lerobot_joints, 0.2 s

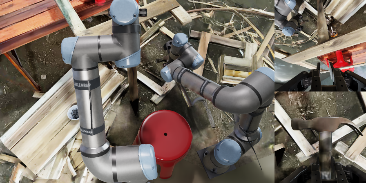R joints -73 -106 -106 -57 90 18, 566 -271 207, 1 0 -100, -2 -100 0, 31. L joints -106 -101 -34 -95 87 -176, 546 -2 828, 60 -22 -77, 35 94 0, 26. Camera -109 200 1606, 40 -14 -91, -34 -94 0
{"right_j1.pos": -73.1, "right_j2.pos": -106.2, "right_j3.pos": -106.5, "right_j4.pos": -57.2, "right_j5.pos": 90.0, "right_j6.pos": 18.1, "right_grip.pos": 35, "left_j1.pos": -105.7, "left_j2.pos": -101.1, "left_j3.pos": -34.2, "left_j4.pos": -94.8, "left_j5.pos": 86.7, "left_j6.pos": -176.4, "left_grip.pos": 29}

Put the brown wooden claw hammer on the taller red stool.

{"right_j1.pos": -66.2, "right_j2.pos": -91.6, "right_j3.pos": -111.5, "right_j4.pos": -67.1, "right_j5.pos": 90.2, "right_j6.pos": 21.6, "right_grip.pos": 0, "left_j1.pos": -105.7, "left_j2.pos": -101.1, "left_j3.pos": -34.2, "left_j4.pos": -94.8, "left_j5.pos": 86.7, "left_j6.pos": -176.4, "left_grip.pos": 29}
